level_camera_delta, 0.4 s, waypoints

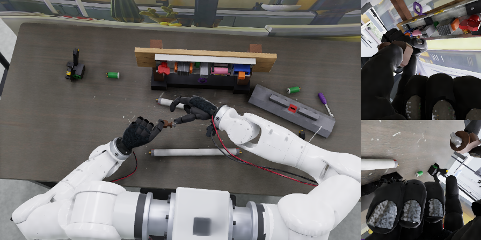R -3 1061 400, -93 13 -35, 29 -32 -90, 37, tips -4 -131 205, 1 -174 197, 2 -128 109, 15 -127 98, 24 -125 89. L -53 1080 375, 85 40 35, 24 -88 41, 9, tips -5 151 185, -2 160 180, -18 123 105, -6 123 92, 0 126 80. Camera 1253, 1 94 34, 100 -1 0

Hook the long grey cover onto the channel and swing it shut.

R591493449508498451494t503497499i501502499 L500500500500500500491t500500500i500500500r500500500
